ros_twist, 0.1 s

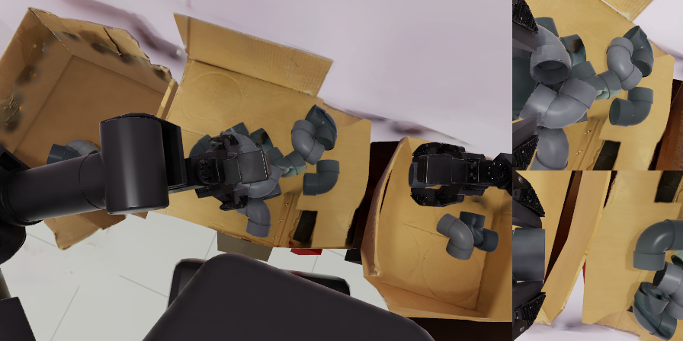R 377 -309 114, 18 25 -95, 98 5 20, 58. L 338 79 143, 31 -33 -89, -93 -28 -22, 76. Camera 161 28 864, 24 3 -97, 11 -99 0

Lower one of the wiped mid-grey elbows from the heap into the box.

right_twist: {linear: {x: -0.001, y: -0.034, z: -0.075}, angular: {x: 0.00, y: -0.05, z: -0.11}}
right_gripper: {position: 0.017}
left_twist: {linear: {x: -0.021, y: -0.142, z: -0.012}, angular: {x: 0.01, y: -0.09, z: -0.36}}
left_gripper: {position: 0.076}
